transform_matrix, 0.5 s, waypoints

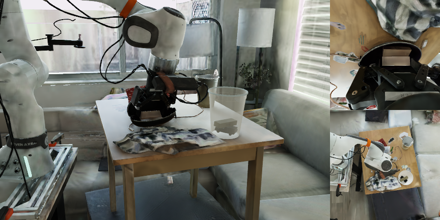R 418 -33 28, -19 24 -95, -91 -40 8, 88. Camera 389 -972 327, 8 95 -29, 100 -8 0
matrix: 0.362 -0.912 -0.192 0.418 -0.885 -0.401 0.236 -0.033 -0.292 0.085 -0.953 0.028; gripper: 0.088

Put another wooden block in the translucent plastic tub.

matrix: 0.361 -0.913 -0.192 0.418 -0.885 -0.400 0.238 -0.034 -0.294 0.084 -0.952 0.029; gripper: 0.084
